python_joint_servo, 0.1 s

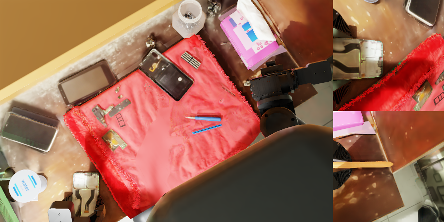R joints 29 -12 10 -111 -77 -38 -71, 206 -375 17, 13 -46 -88, -92 27 -27, 10. L joints 50 32 2 -123 7 31 -15, 198 261 7, 48 -29 -83, -52 -85 0, 71. Camera 157 24 919, 14 -9 -99, -53 -85 0
right.servo_j([0.499, -0.204, 0.183, -1.935, -1.342, -0.672, -1.246])
right.gripper.move(0.010)
left.servo_j([0.874, 0.562, 0.031, -2.147, 0.121, 0.533, -0.257])
left.gripper.move(0.071)

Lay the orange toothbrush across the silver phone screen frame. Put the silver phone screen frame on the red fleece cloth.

right.servo_j([0.518, -0.219, 0.183, -2.003, -1.314, -0.667, -1.306])
right.gripper.move(0.000)
left.servo_j([0.913, 0.569, 0.069, -2.232, 0.137, 0.586, -0.257])
left.gripper.move(0.058)
